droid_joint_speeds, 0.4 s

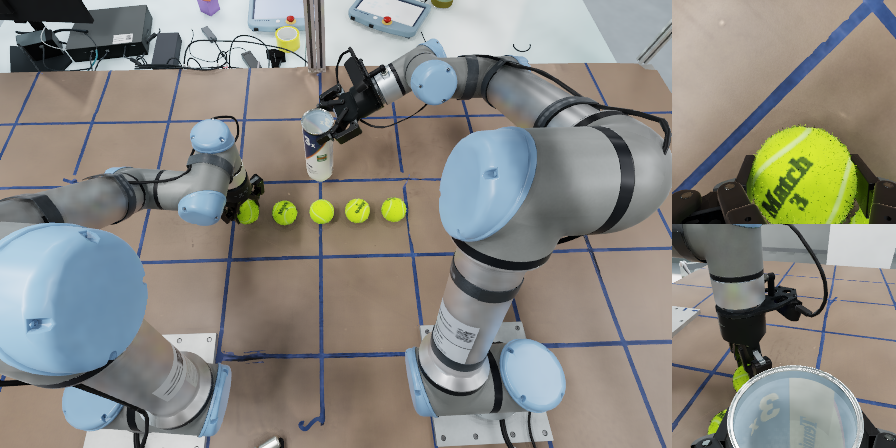R joints 91 -67 92 -88 -29 -121, 550 2 227, -24 87 -44, 96 27 0, 74. L joints -96 -100 -126 -43 91 -52, 429 192 46, 1 0 -100, 71 -70 0, 64. Camera -27 -24 888, 44 -2 -90, -4 -100 1

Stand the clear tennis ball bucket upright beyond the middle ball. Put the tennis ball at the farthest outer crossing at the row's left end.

[0.00, 0.04, 0.06, -0.14, -0.02, 0.03, 0.61, 0.01, -0.03, -0.01, 0.04, -0.02, 0.03, 0.73]
